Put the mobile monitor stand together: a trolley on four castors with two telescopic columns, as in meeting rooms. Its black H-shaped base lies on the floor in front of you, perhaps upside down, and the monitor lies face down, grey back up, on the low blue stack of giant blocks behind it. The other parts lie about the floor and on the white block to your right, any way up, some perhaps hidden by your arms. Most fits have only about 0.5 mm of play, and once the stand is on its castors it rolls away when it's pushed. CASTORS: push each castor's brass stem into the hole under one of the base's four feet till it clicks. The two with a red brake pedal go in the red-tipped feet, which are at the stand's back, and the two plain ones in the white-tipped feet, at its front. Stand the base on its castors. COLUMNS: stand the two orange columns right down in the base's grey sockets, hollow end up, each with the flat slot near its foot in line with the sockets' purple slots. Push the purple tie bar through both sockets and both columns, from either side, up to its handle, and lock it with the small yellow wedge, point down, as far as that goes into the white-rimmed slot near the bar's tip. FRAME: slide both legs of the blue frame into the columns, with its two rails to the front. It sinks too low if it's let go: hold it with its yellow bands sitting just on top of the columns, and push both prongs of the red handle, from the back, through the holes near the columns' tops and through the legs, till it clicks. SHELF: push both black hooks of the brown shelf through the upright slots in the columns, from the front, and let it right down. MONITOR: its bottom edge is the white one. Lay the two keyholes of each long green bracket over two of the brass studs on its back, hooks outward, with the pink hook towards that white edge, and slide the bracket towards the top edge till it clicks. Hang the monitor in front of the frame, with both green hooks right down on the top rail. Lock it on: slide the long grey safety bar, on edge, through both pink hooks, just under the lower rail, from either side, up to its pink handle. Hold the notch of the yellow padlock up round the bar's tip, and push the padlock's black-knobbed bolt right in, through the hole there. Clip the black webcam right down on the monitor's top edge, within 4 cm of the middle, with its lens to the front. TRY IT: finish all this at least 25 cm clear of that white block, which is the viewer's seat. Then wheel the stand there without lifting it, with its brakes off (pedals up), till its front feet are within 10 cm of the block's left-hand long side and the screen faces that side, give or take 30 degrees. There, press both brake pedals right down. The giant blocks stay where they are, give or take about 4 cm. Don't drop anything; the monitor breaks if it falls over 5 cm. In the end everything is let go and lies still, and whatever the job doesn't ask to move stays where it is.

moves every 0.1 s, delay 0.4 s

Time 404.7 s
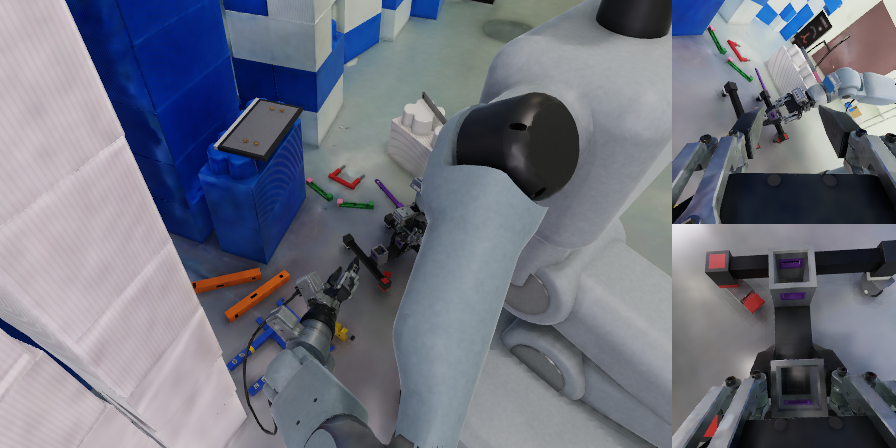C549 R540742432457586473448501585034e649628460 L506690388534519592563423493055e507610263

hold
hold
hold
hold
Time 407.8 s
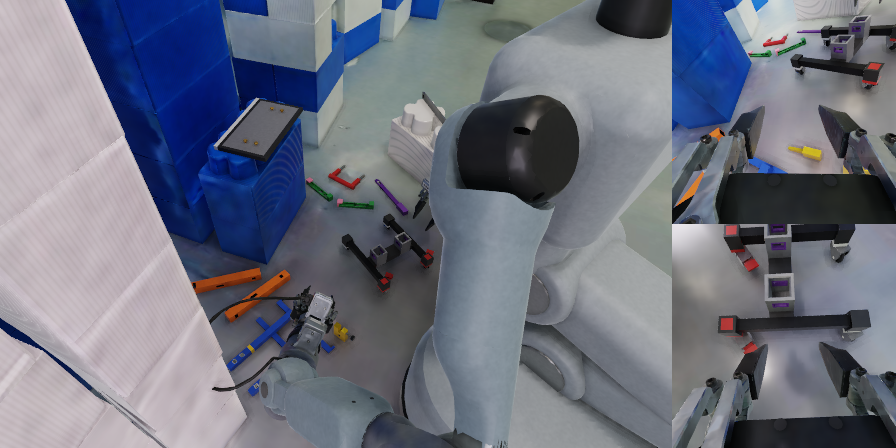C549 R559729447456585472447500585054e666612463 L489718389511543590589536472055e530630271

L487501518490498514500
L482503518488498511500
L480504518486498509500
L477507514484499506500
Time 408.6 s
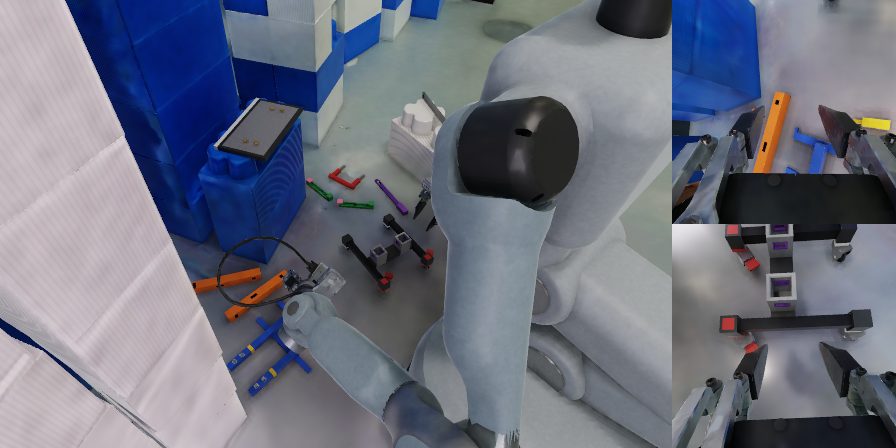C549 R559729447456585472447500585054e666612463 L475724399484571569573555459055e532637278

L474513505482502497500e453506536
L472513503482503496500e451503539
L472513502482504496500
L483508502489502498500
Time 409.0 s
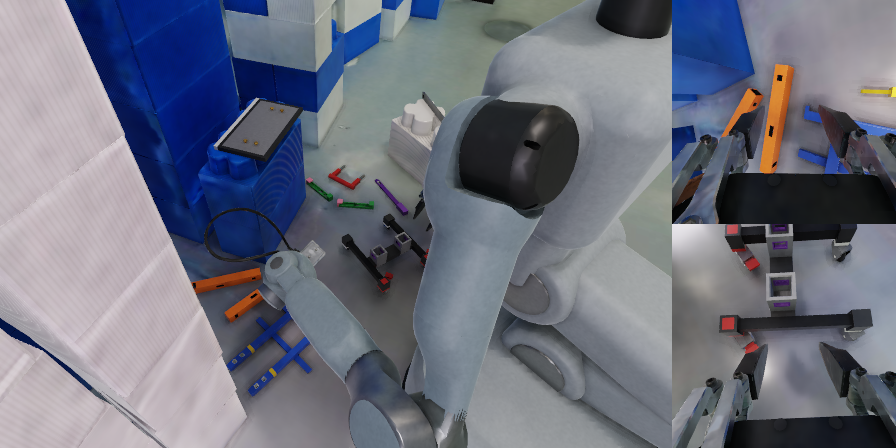C549 R559729447456586472447500585054e666612463 L464729400485587547572542445055e518641290

L486507502491502498500
L489510498488503496500
L485507502489503497500
L492505503494502498500
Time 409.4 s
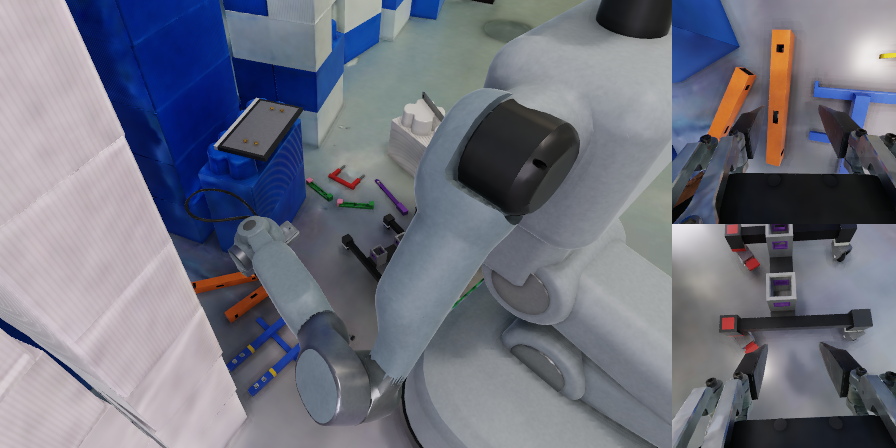C549 R559729447456586472447500585054e666612463 L453733401490596527572526435055e502643304

L495506501495502498500
L496506500494502497500
L495504502495502497500e484493517
L495504501495502498500e484492514
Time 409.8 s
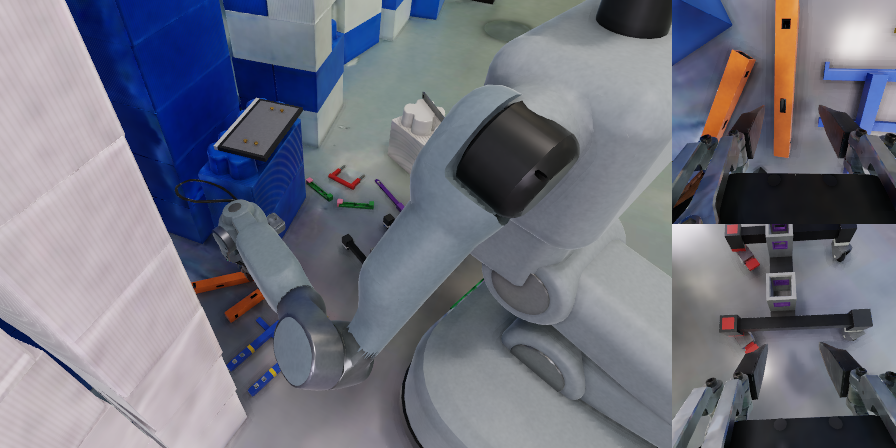C549 R559729447456586472447500585054e666612463 L448736401494599514571514431055e495642314

L493505498494502499500
L495504499494502498500
L497504501496502498500
L499503502
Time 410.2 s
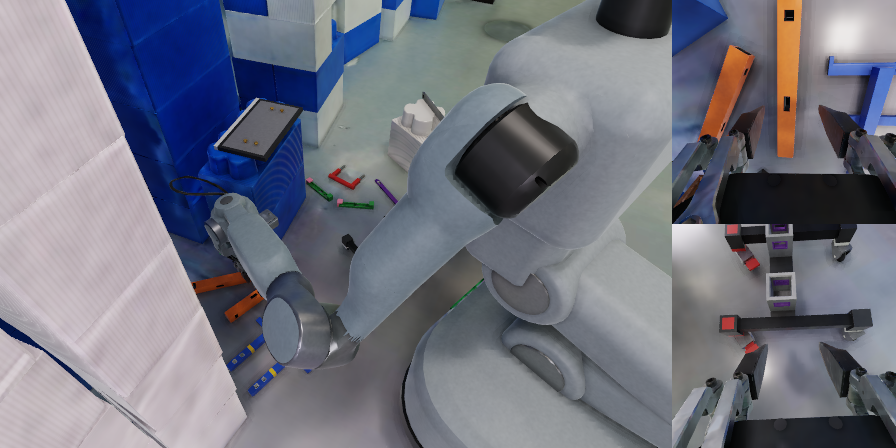C549 R559729447456586472447500585054e666612463 L446738400498600507569506428055e491640321

L502502500e496497502
L504501501e496497500
hold
hold
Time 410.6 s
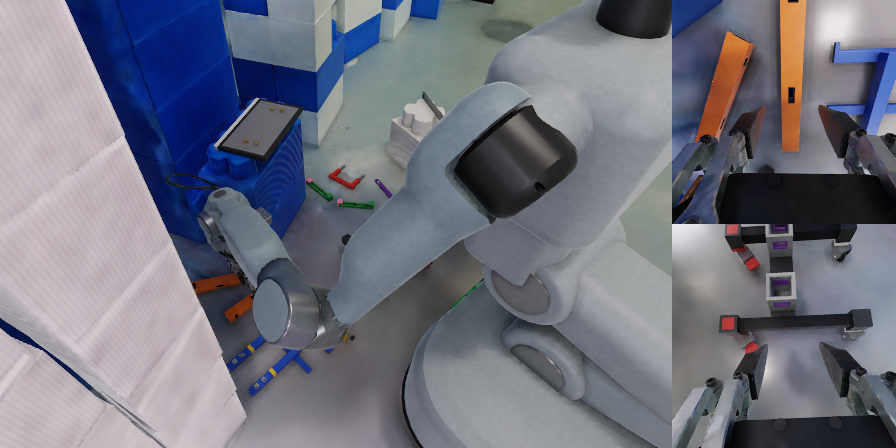C549 R559729447456586472447500585054e666612463 L443739400499600501568501427055e487639325

hold
hold
L501509500
L500517500
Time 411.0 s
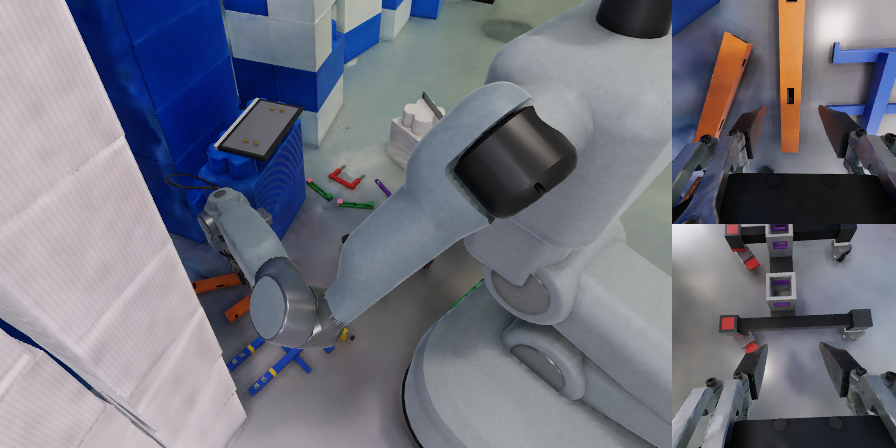C549 R559729447456586472447500585054e666612463 L444739400500600501568501427055e487638326

L502516499
L502513499
L501511501
L502511500e497498505
L502508500e496497503
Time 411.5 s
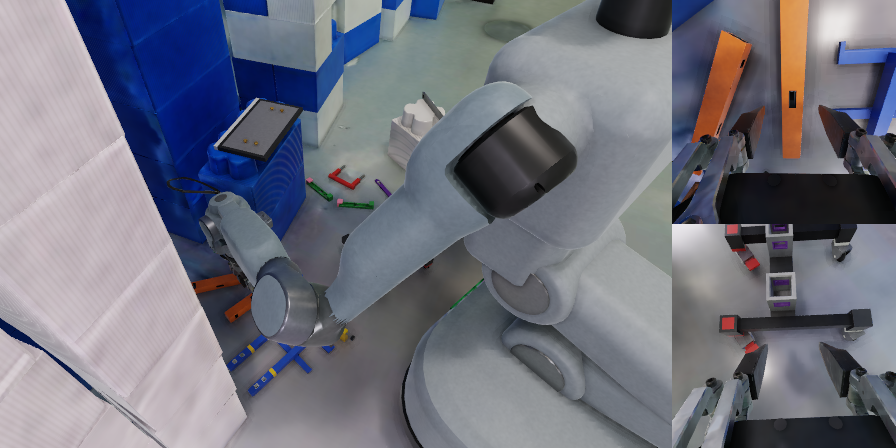C549 R559729447456586472447500585054e666612463 L444743400500600501568501427055e487639327

L499506498
L500507498
L501508500
L503509501
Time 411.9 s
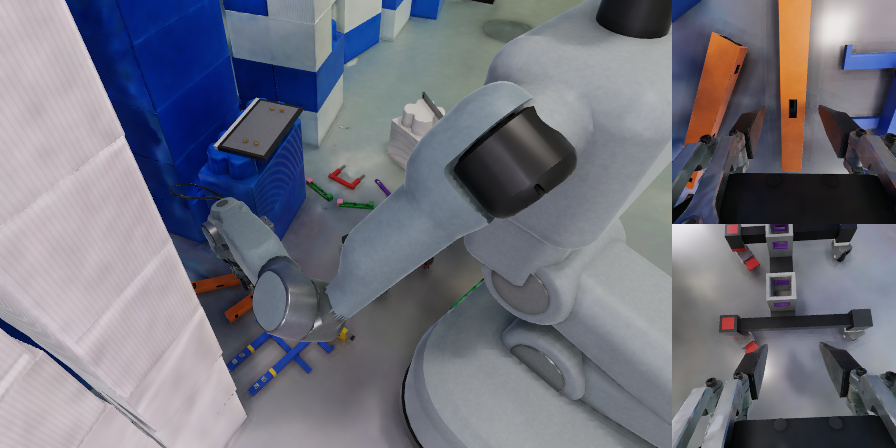C549 R559729447456586472447500585054e666612463 L444747401500600501568501427055e487639329

L502506500
L502503500499501500460
L501501500500501500460
L502501501500500499460
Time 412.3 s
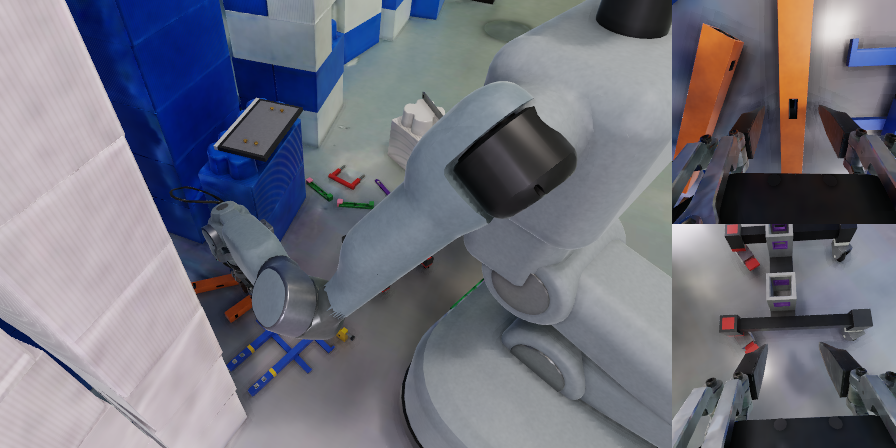C549 R559729447456586472447500585054e666612463 L443749400499600501568501427055e487639330

L502501500500500499474
L502501500500500500476
L502501500500500500476
L502501500500500500476
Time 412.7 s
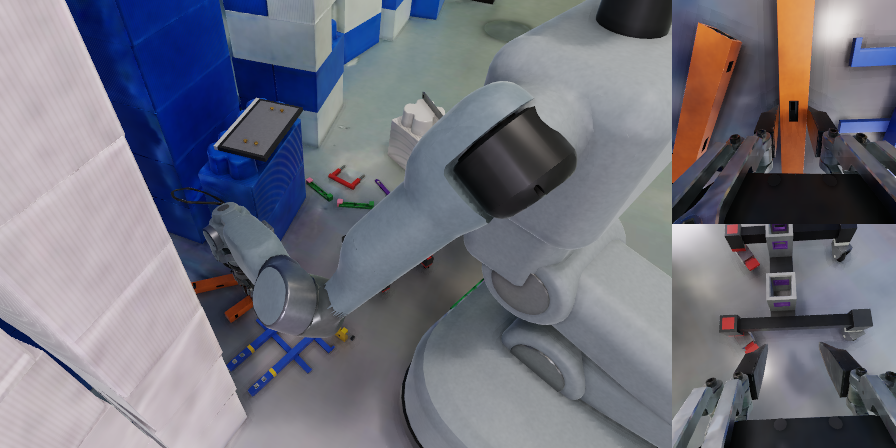C549 R559729447456586472447500585054e666612463 L443750400499600501568501427024e487639330

hold
hold
hold
hold
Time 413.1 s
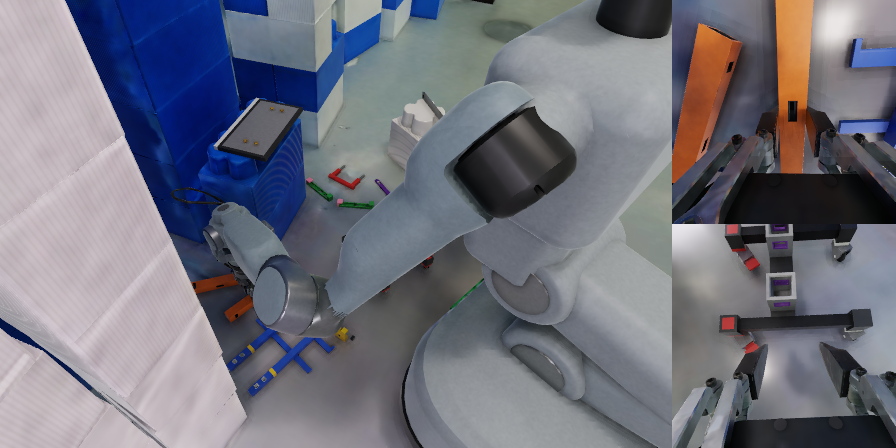C549 R559729447456586472447500585054e667611463 L443750400499600501568501427024e487639329

hold
R494490498496505504500 L504486501501500499490
R488479495492509508500 L506472502
R487474494490510510500 L513464509507498499490
R487474493490510511500 L524465515512496498490
R489478495492509509500 L531472513513496497490
R491482495493508507500 L529476514512496498490e508498468
R491482495493507507500 L527479513511496498490e508497472
R492483495493507507494 L527479512511497498490
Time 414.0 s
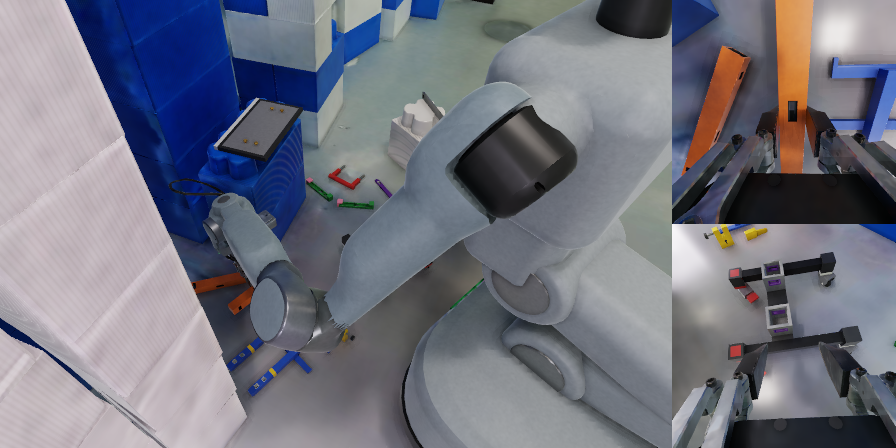C549 R554719444441574469459506591054e671609461 L450739403502600509571505430024e488638321

R491483496493507507494 L529479512512496497490
R491483496494507507500 L528479512512496498490
R491483496494507507500 L527479512512496498490
R491482495493507507500e507502491 L529478512512496497490
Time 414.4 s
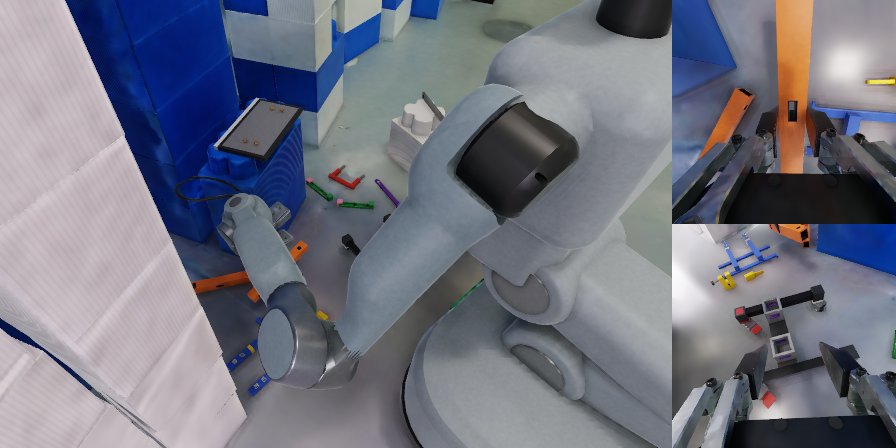C549 R550712442430564469469511594053e674607460 L462730408505597526575513436024e493638309

R491483495493507507500e507503491 L529478513511496497490
R490482495493507507500 L529479513511496497490
R490482494493507507500 L529478513512495497490
R490482495493507508500 L529479512512495498490
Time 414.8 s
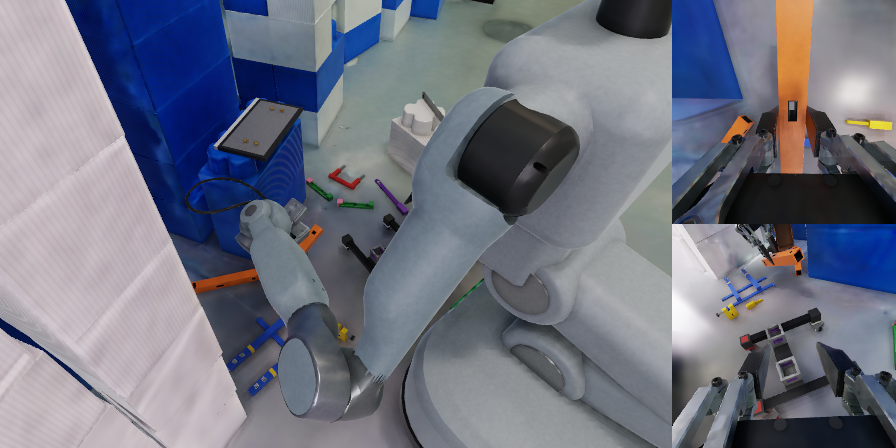C549 R546705441421554471477517596049e676607458 L473722413506591542580521444024e501639299

R491483495493507508500 L530479512512496498490
R490483495493508507500 L530478513512496497490
R490482495493507507500 L529478513512496497490
R490481493493507507500 L529478513512496497490
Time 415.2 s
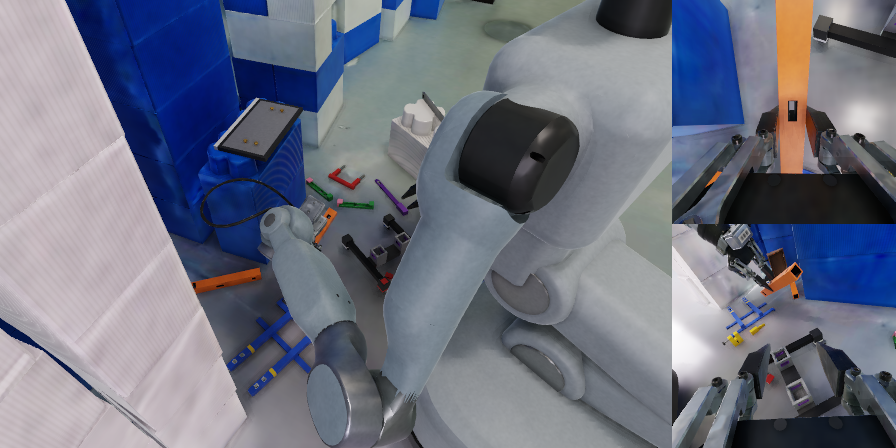C549 R542697439413543475485525596049e678608455 L485714418505582556585526453024e511641292

R490482495493507507500 L530479512512496497490
R490482494493507508500 L530479512511496497490
R490482495493507508500 L530479512511496497490
R491482494492507507500 L530478513512496497490
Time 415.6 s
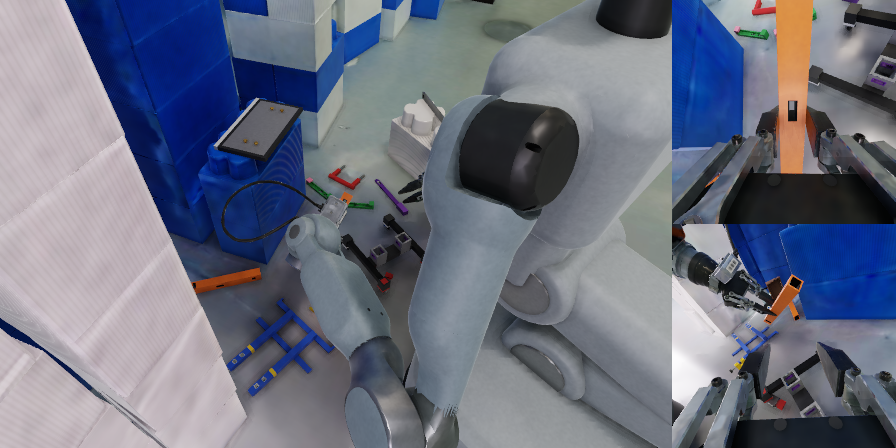C549 R539690438407532481492532594049e679609453 L496706423504572570588530464024e524642287

R491483496493507506500e503511487 L528480511511497497490
R494489497496504504500e502509489 L520487507507498498490
R497495499498502502500 L516489506506498498490
R498498501 L516489507506498499490
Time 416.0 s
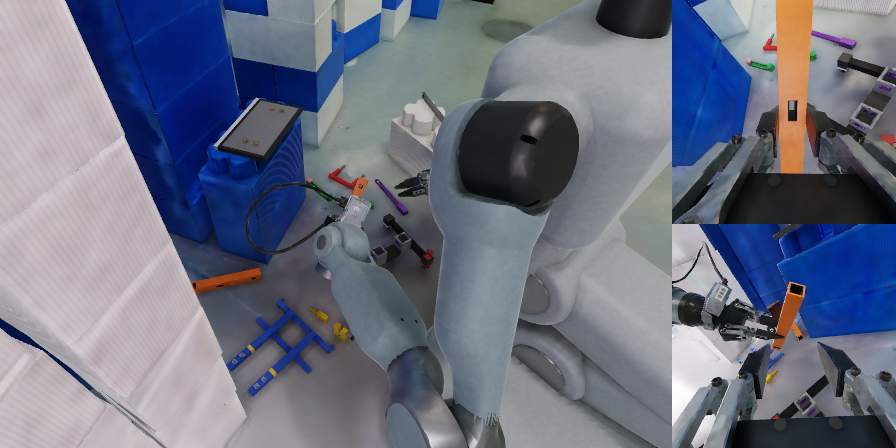C549 R535683436403520488498541591049e680612450 L507698428502559581591532475024e536641284

R498499501 L516490507505499498490
R499499501 L513491506505499499490
L510491505504499499490
L510494504503500499490e499498497
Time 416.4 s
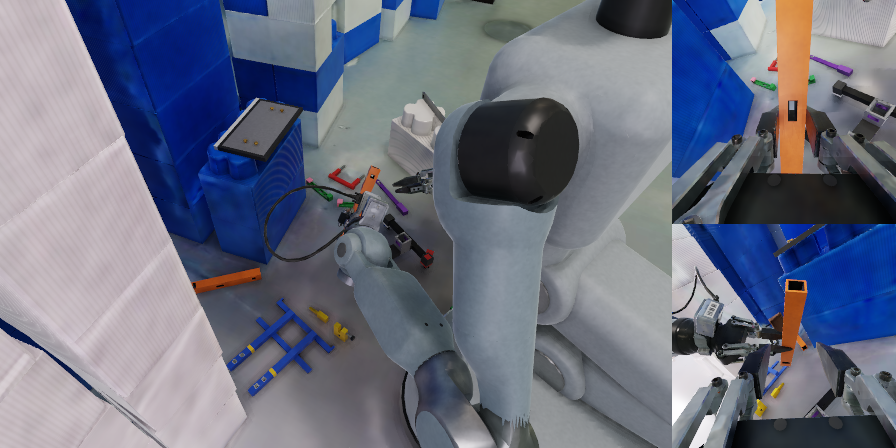C549 R534681435402517491499544590049e681614447 L514693431500551586593532481024e544641282

L507493504503500499490e496498496
L508494503503500500490
L508494504503500500490
L509495504503500499490
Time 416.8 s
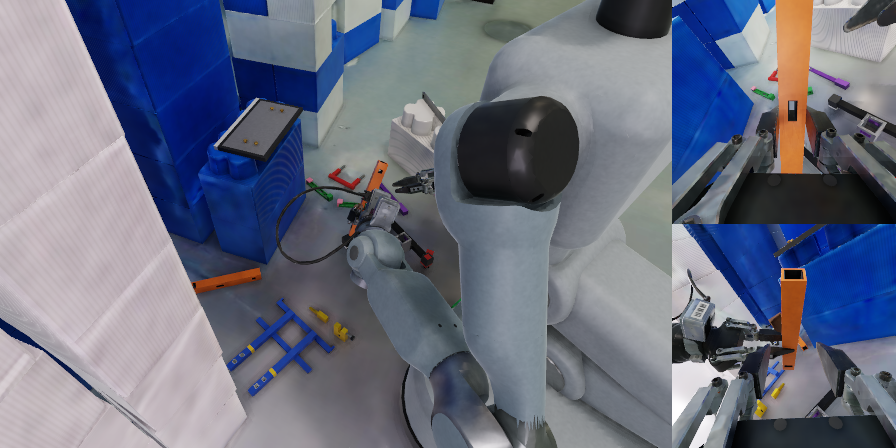C549 R534680435402517491499545590049e681614447 L518690432499547588594531485024e547640282

L505496503
L503498501e495499498
L501498501e494499498
hold
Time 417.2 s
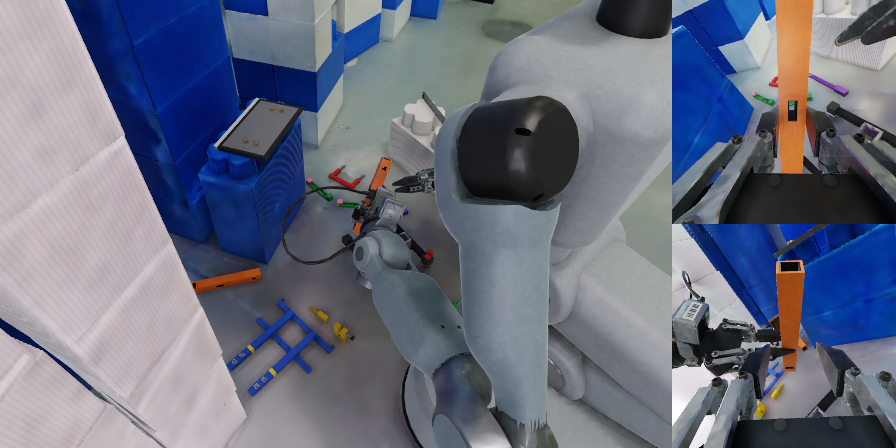C549 R533680435402516491500545589049e681614447 L520689433499544590594531486024e547639281

L501498502
L501498502
L500498501
L500498501
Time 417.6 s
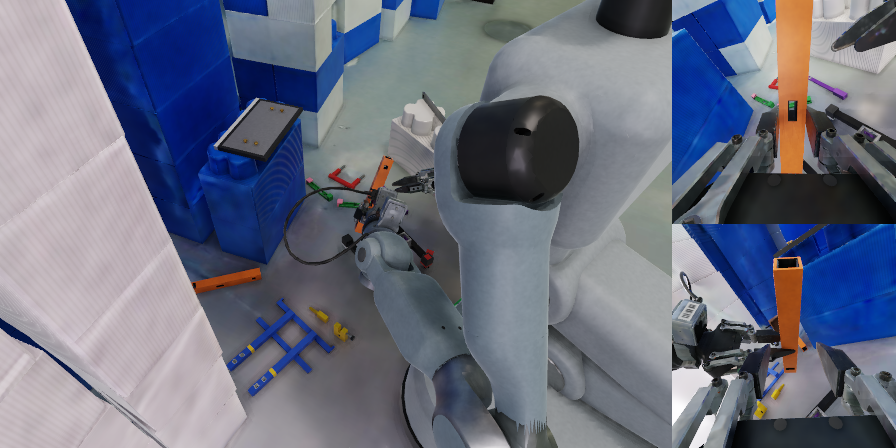C549 R533680435402516491500545589049e680614447 L521689433499544590594531486024e547639280

L500498501
L500498501
L500498501
L500498501
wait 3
R489500498
R481501497501500501500
R482499497
R486502499
R487502499
R488501499
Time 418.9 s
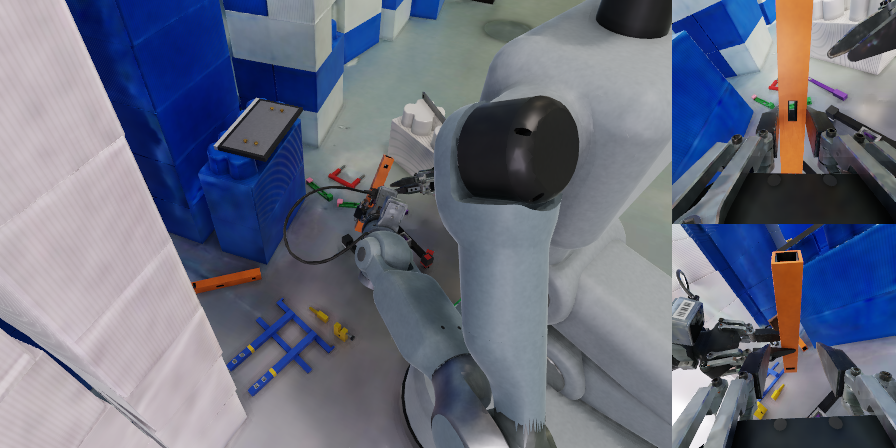C549 R530680434402516491499545590049e679616446 L521688434499543590594531486024e547639280

R493501500500500501500
R494501500
R493502500
R492501500
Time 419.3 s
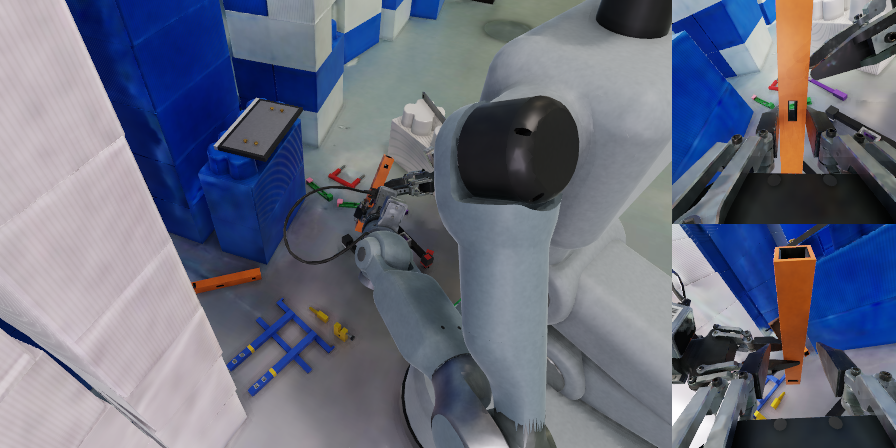C549 R525681434402515492499544590049e676621445 L521688434499543590594531486024e547639280

R492501500
R493501499
R496501499501500500460
R499501500501500500460
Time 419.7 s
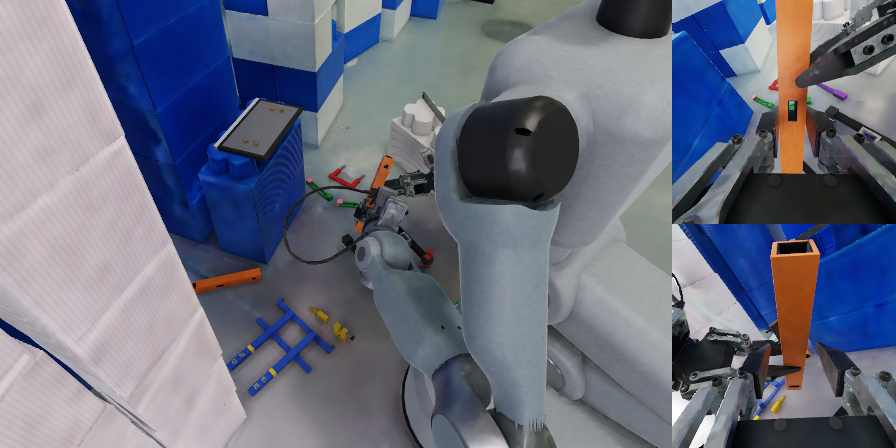C549 R522681434401514492499545589049e674623445 L521688434499543590594531486024e547639280

R500500501500500500463
R500500500500500500477
R500500500500500500477
R500500500500500500477
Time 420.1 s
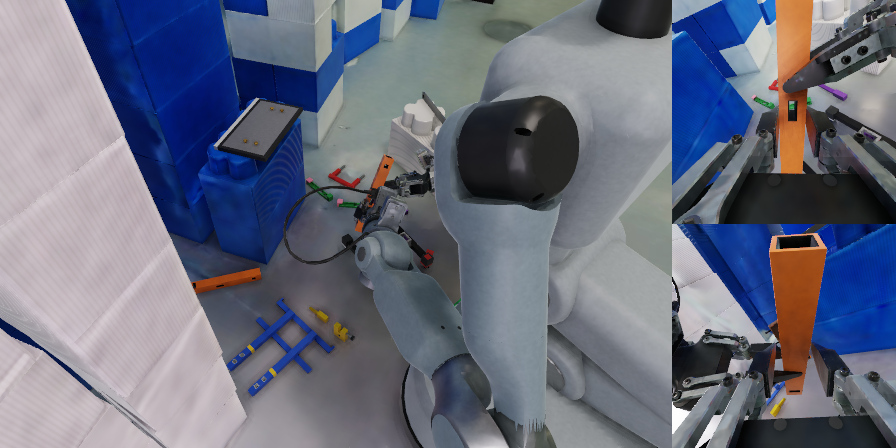C549 R520682433401514492499544590024e673625444 L521688434499543590594531486024e547639280

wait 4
L500500500500500500520
L500501500500500500520
L500501500500500500518
L500501500500500500506
hold
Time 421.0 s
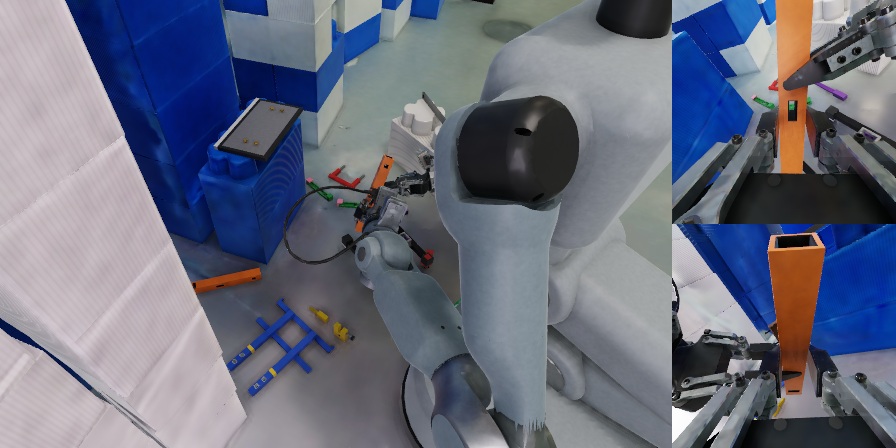C549 R520682433401514492499545590024e673625444 L521688434499543590594531486025e547639280

L500502500
L500502499
L500502499
L500497488
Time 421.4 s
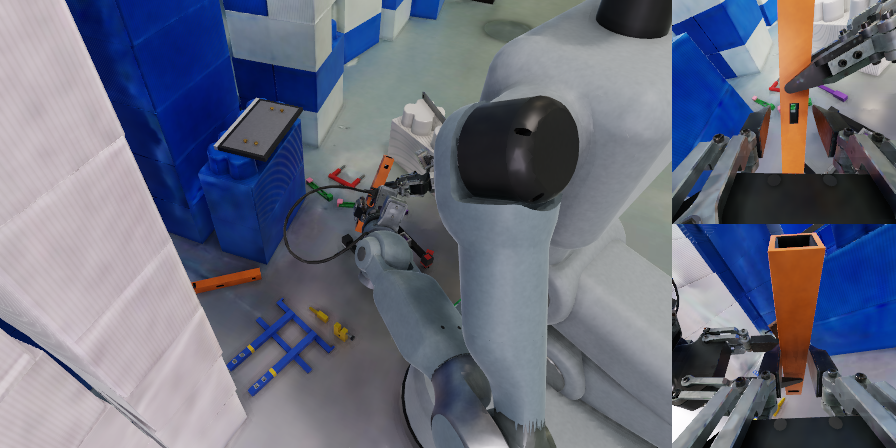C549 R520682433401514492499545590024e673625444 L521688434499543590594531486043e547638279

L500492477
L500489470
L500488470
R501504496506494498490 L500487468
R503508493511488496490 L499486466
R503505498507492497490 L499492479
R503506497507492497490 L499492478
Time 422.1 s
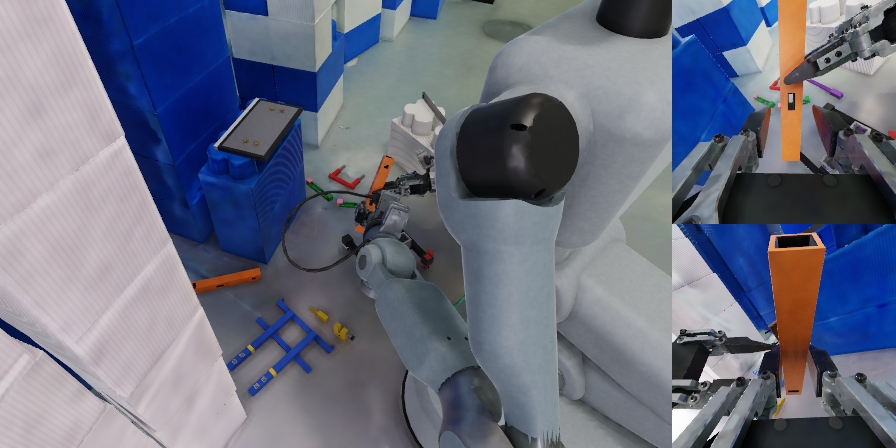C549 R520682433401514492499545590024e673624445 L521683424499542591594531486043e547631272

R505510491510487495490 L500488471
R505510494513486495490 L500493478
R504510495513486496490 L500499492
R505510493512486495490
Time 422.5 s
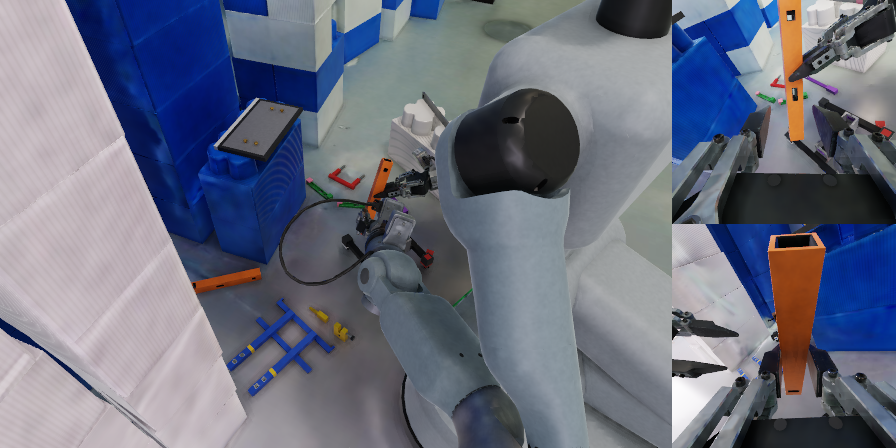C549 R521684430404521481488534593024e672622449 L521678414499542591594531486043e548622264

R505511494512486495490 L499502499
R504509493512486496490 L499502499
R504509493512486495490 L499502499
R504511493511487496490 L499502499
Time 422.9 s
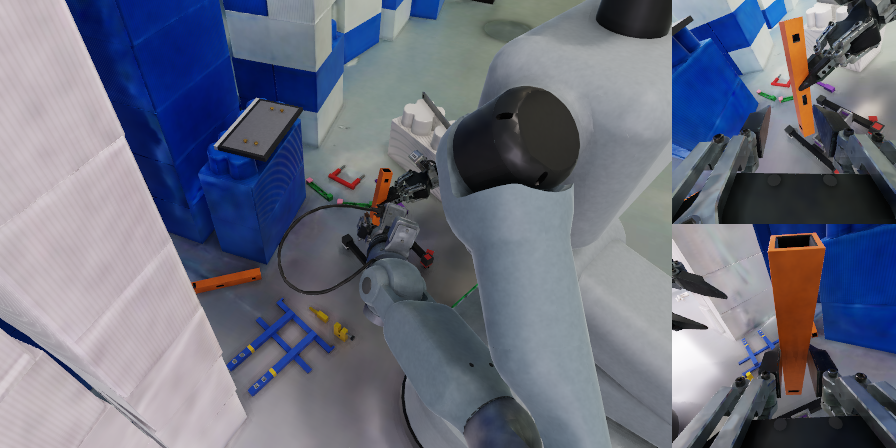C549 R524689427412533466471519594024e669620454 L521676409499543590594531486043e549616260

R502509494510489497490e491504503 L499502499
R501508496506494498490e495505500 L499502499
R499505499 L499502499
R500507498501499500490
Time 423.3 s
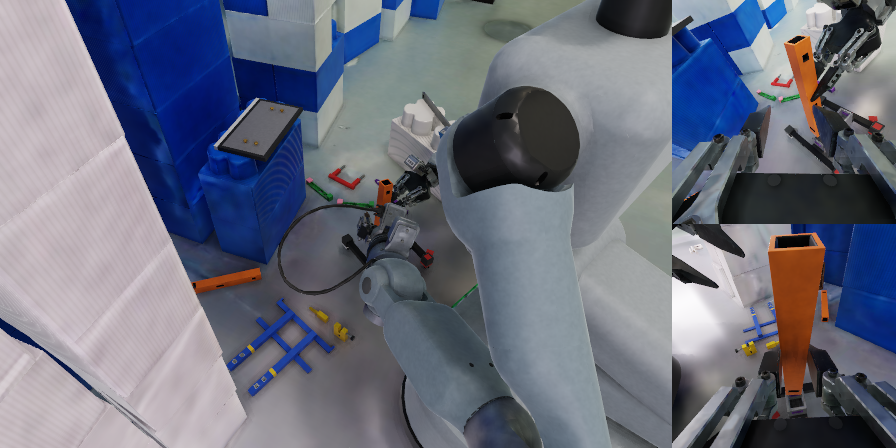C549 R526693424422545456453505588024e666619457 L521676409499543590594531486043e549616260

R501510498
R500509499500499499490
R500509499
R500509500501499499490
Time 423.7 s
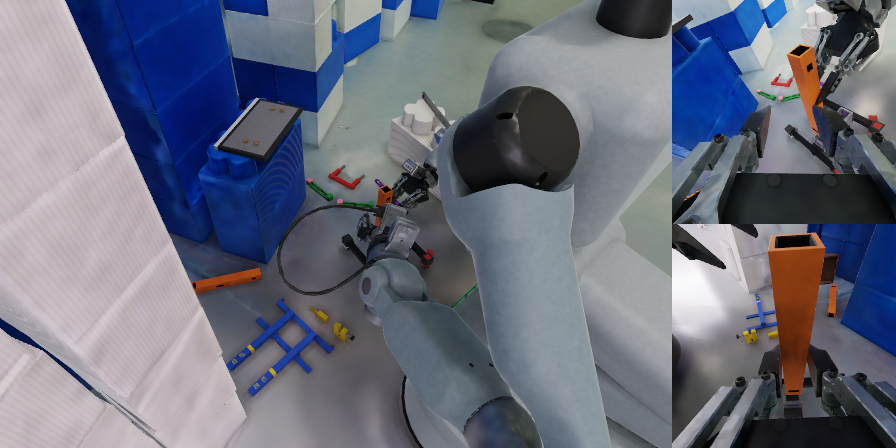C549 R526696424426549454448501585024e664620458 L521676409499543590594531486043e549616260

R501506499
R500502499
hold
hold
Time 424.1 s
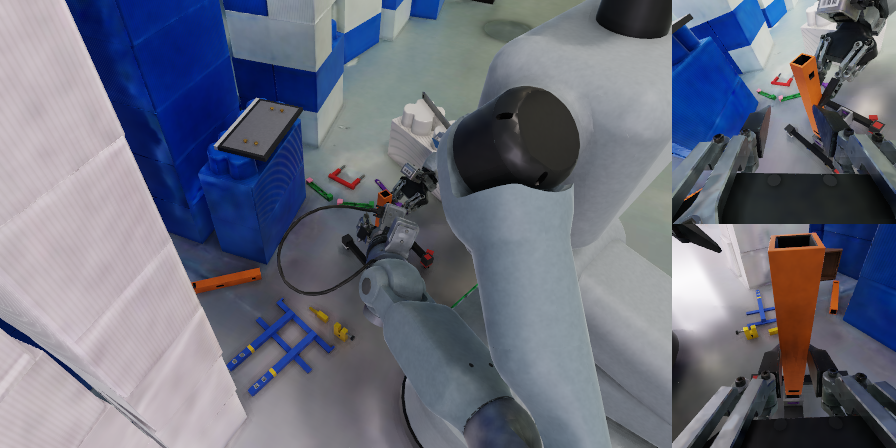C549 R526699423427550454447501585024e663621458 L521676409499543590594531486043e549616260

hold
R500503499
R500505499
R500505500
R500504500
R500504500
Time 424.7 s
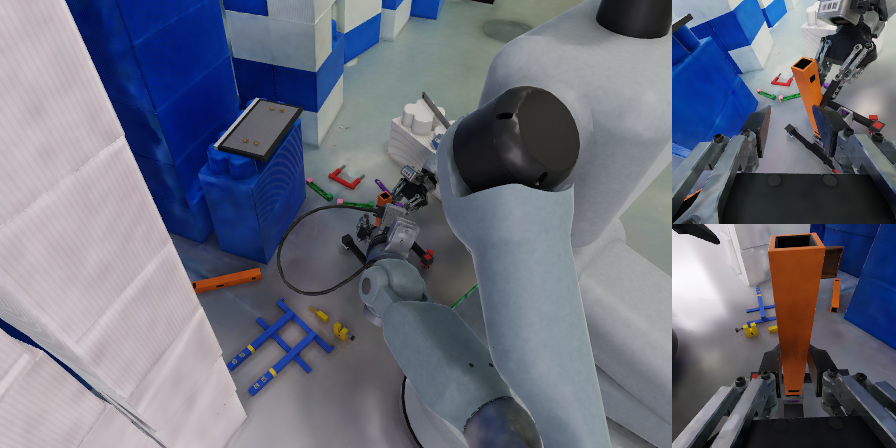C549 R526700423427550454447501585024e663622458 L521676409499543590594531486043e549616260

R501503499
R501503499
R501503499
R501504500
